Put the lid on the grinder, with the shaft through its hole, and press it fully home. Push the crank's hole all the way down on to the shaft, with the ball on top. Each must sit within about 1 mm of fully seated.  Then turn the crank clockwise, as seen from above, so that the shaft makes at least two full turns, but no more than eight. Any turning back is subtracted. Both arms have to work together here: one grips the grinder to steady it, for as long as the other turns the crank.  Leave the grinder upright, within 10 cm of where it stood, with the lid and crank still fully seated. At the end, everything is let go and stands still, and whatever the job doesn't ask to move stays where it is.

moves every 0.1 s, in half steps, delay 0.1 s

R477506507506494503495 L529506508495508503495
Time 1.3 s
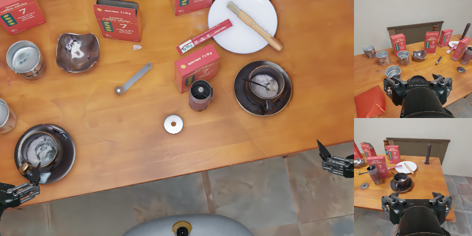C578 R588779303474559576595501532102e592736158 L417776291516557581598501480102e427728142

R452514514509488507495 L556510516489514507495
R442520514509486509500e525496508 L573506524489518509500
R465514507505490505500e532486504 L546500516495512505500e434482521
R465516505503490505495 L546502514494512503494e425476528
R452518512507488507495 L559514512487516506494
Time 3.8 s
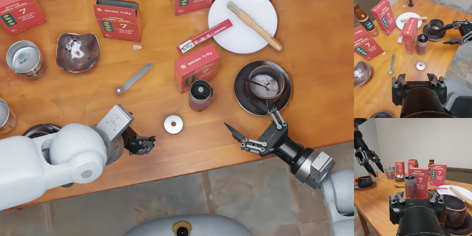C578 R533793318426518565566501575074e597757183 L484788308532589534568503427070e378693257

R443518516509486507500 L555516524488518511500
R469514508503492505500 L549528527491514509500
R492508503 L545538524493512507500e573478573
L536536519493508505500e563480557
L518536515
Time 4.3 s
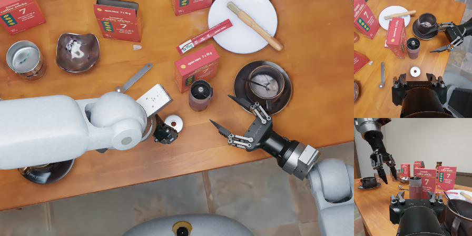C578 R525796320421512560560500580070e595761190 L498795312529593520557500418066e395685280

L503538508
L498538500e524488517
L502528500e530474520
L499520504
L498518502
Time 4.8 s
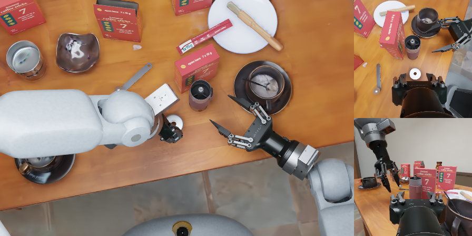C578 R525796320421512560560500580070e595761190 L500802314529594520556500417066e402682285

L500514500e524476515
L500514500e532466519
L497510504
L498512502
L502512502e524482513
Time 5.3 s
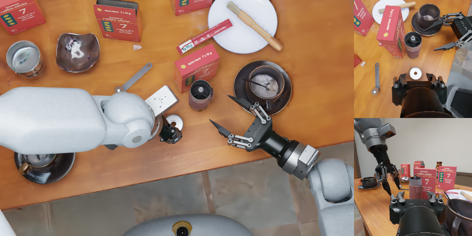C578 R525796320421512560560500580070e595761190 L499806314528594520557500418066e406679288

L500510500e523480511
L497502504
hold
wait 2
R479500517 L502518502
R461502531 L502534502
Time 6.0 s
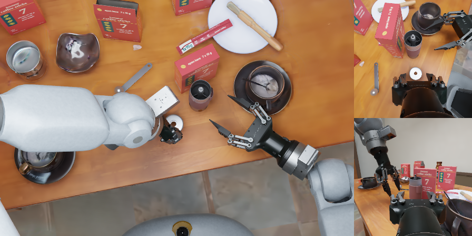C578 R525796320421512560560500580070e595761190 L499808314528594520557500418066e409676290

R459500533 L498540500
R475502521 L498526500
R482504516500500500495 L500518500500500500495e519496511
R482506516500500498495e507504519 L500514500500500500495e521492511
R482504516e509504519 L498512502
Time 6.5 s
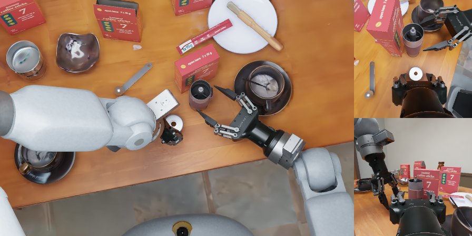C578 R517796327420511560560500580068e591765196 L500815314529594519557500418063e413680292

R484504510 L498510502
R489504509 L500508498
R491504509 L500508498
R491504509 L500508500
R493504507e511498510 L500506500e511494506
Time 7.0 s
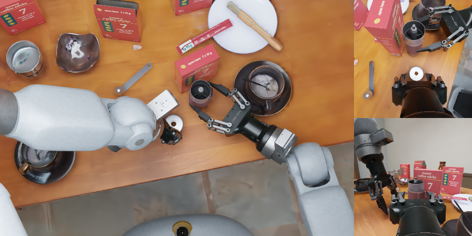C578 R513797329420511559560500580066e591766200 L500817314529594520557500418061e414680293

R493504505e515498510 L500506500e511494506
R493504505 L500506500
R495502503 L498506500
R502502502500500500488 L500504498500500500460
R502502502500502500488 L500502500500500500460
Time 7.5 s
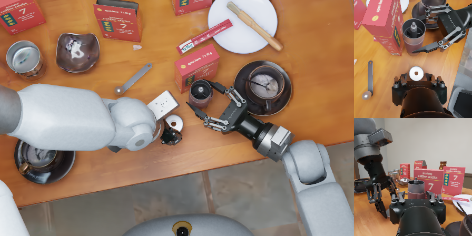C578 R511797331420512559560500580064e592767201 L500818314529594520557500418056e416680293

R502500502500502500491 L500502500500500500460
L500502500500500500460
L500502500500500500460
hold
hold
R502502500500500500460
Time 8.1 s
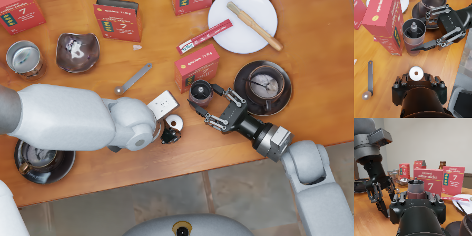C578 R511797331421511560560500580054e592767201 L500818314529594520557500418051e416680293

R500500500500500500460
R500500500500500500460
R500502500500500500460
R500502500500500500460
hold
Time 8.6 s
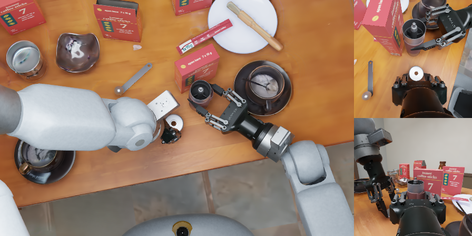C578 R511797331421511560560500580052e592767201 L500818314529594520557500418051e415679293

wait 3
L498470500
L498440498
L504422501
R500496500 L504424499
R500490500 L502424498
R500486500e516494502 L502424498
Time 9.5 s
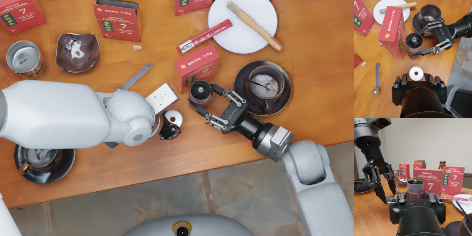C578 R511797331421512560560500580052e593766201 L499804315528594520557500418051e412669290

R500486482502498500490e519490491 L505424497
R497486465502494500490 L503422496e499430476
R494484459502494502490 L502424498e506426475
R496484455502492502490 L510428489502504500490
R497484449502486502490 L517432476
